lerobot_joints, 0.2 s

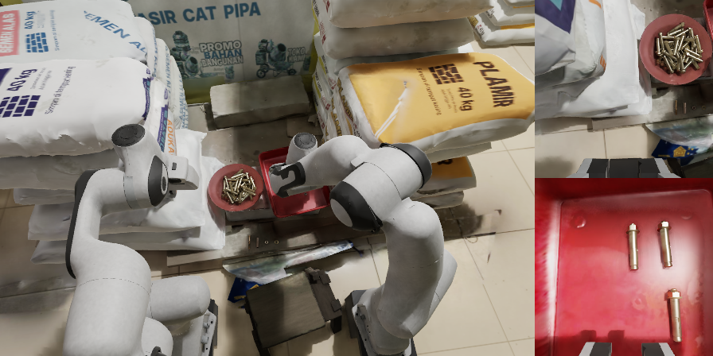R joints 45 25 -15 -132 20 163 50, 486 -72 194, 12 6 -99, 14 -99 -4, 17. L joints 7 -50 -6 -158 -5 111 52, 302 322 473, 5 0 -100, -3 -100 0, 17. Camera -152 43 1302, 50 -1 -87, -5 -100 -2
{"right_j1.pos": 44.5, "right_j2.pos": 24.8, "right_j3.pos": -15.3, "right_j4.pos": -132.2, "right_j5.pos": 19.7, "right_j6.pos": 162.8, "right_j7.pos": 49.7, "right_grip.pos": 22, "left_j1.pos": 7.1, "left_j2.pos": -50.0, "left_j3.pos": -6.0, "left_j4.pos": -158.0, "left_j5.pos": -5.2, "left_j6.pos": 111.3, "left_j7.pos": 51.9, "left_grip.pos": 22}

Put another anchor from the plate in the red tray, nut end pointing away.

{"right_j1.pos": 47.8, "right_j2.pos": 26.9, "right_j3.pos": -13.1, "right_j4.pos": -122.0, "right_j5.pos": 21.8, "right_j6.pos": 144.9, "right_j7.pos": 60.2, "right_grip.pos": 25, "left_j1.pos": 7.1, "left_j2.pos": -50.0, "left_j3.pos": -6.0, "left_j4.pos": -158.0, "left_j5.pos": -5.2, "left_j6.pos": 111.3, "left_j7.pos": 51.9, "left_grip.pos": 23}
